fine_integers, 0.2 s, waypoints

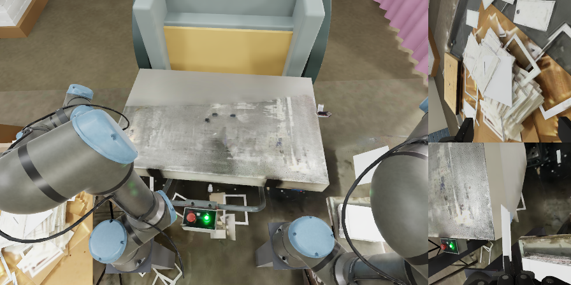R 222 -602 241, 10 53 -84, -21 -82 -54, 2. L 271 574 167, -59 49 -64, 49 -42 -76, 88. Camera -105 -29 972, 50 1 -87, -2 -100 -2
22223,-60230,24124,-25556,3056,-559,159,27148,57409,16661,-20967,-9770,4572,8757

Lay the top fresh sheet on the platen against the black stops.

27028,-58188,27812,-25819,3135,-1341,0,27158,57418,16673,-20957,-9777,4555,8758
